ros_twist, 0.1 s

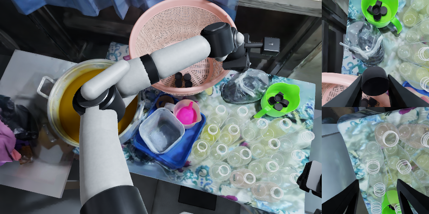R 179 -228 274, -7 4 -100, 24 97 2, 48. L 496 -26 268, 5 -41 -91, -100 -5 -3, 33. Camera 122 84 919, 28 16 -95, 21 -97 -10

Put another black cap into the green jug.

right_twist: {linear: {x: 0.000, y: 0.000, z: 0.000}, angular: {x: 0.00, y: 0.00, z: 0.00}}
right_gripper: {position: 0.049}
left_twist: {linear: {x: -0.040, y: -0.262, z: -0.110}, angular: {x: -0.28, y: -0.16, z: -0.24}}
left_gripper: {position: 0.027}
